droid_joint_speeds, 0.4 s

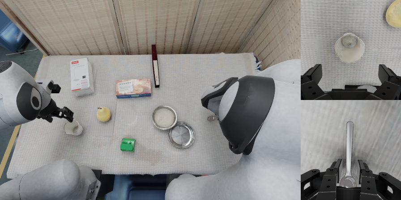R joints -7 13 -16 -153 14 164 -11, 368 -425 22, -2 1 -100, -93 -35 1, 25. L joints 29 -38 -13 -169 -9 123 -24, 251 330 181, -15 -4 -99, 6 -100 3, 85. Camera 77 -85 859, 40 4 -92, 6 -100 -2

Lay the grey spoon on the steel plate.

[0.03, 0.00, -0.03, 0.00, 0.03, 0.00, -0.02, 0.71, 0.00, 0.00, 0.00, 0.00, 0.00, 0.00, 0.00, 0.00]
